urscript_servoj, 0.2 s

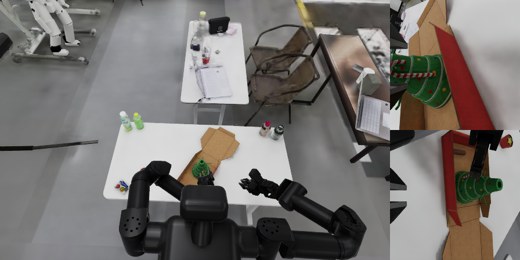R joints -63 -91 99 -128 -56 15 11, 343 -245 157, 41 58 -71, 82 -58 0, 15. L joints -70 9 -129 -105 -72 62 -82, 404 -34 115, 75 2 -66, -28 92 -28, 46. Camera -103 28 1376, 55 1 -84, 3 -100 1
servoj([-1.0957, -1.5873, 1.7234, -2.2274, -0.9822, 0.2643, 0.1962]) # right
rq_move(218) # right
servoj([-1.2266, 0.1601, -2.2580, -1.8356, -1.2633, 1.0773, -1.4349]) # left
rq_move(144) # left

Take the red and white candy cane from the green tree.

rq_move(217) # right
servoj([-1.1892, 0.1825, -2.2191, -1.8081, -1.2698, 1.0387, -1.4192]) # left
